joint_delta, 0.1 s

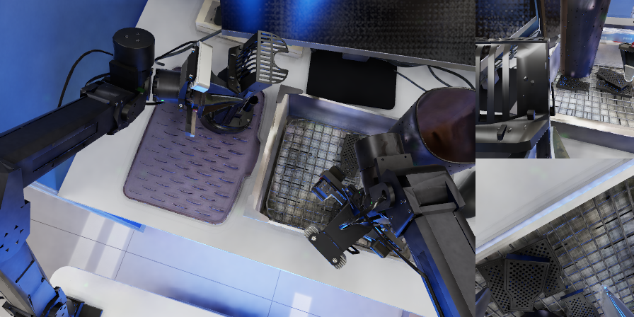R joints 25 102 85 -68 -3 -128, 319 -152 102, 2 8 -100, 46 88 8, 88. L joints -6 113 72 15 67 26, 454 97 163, 24 -95 -19, -97 -25 -1, 12. Camera 165 -1 771, 28 9 -96, 29 -96 -1

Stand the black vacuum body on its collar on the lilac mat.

R498510502486510465500 L500500500500500500488
